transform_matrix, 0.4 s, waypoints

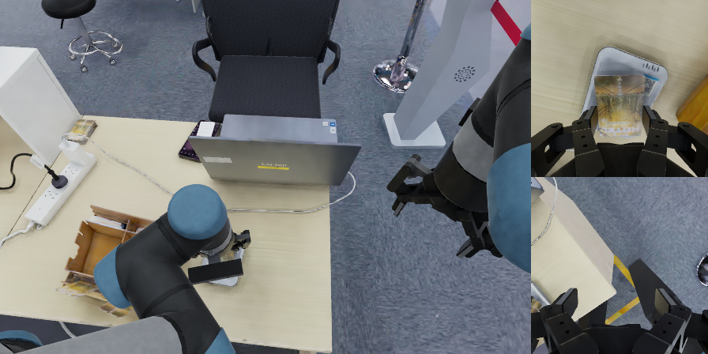R 322 -244 320, -1 -1 -100, -64 -77 1, 85. L 385 87 59, 21 3 -98, -24 97 -2, 50. Camera 112 -34 719, 58 4 -81, 5 -100 -1
right matrix: 0.772 -0.636 -0.009 0.322 -0.636 -0.772 -0.009 -0.244 -0.001 0.013 -1.000 0.320; gripper: 0.085
left matrix: -0.950 -0.237 0.206 0.385 -0.235 0.971 0.035 0.087 -0.208 -0.016 -0.978 0.059; gripper: 0.050

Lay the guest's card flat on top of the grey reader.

left matrix: -0.949 -0.237 0.206 0.385 -0.235 0.971 0.034 0.087 -0.209 -0.016 -0.978 0.050; gripper: 0.066
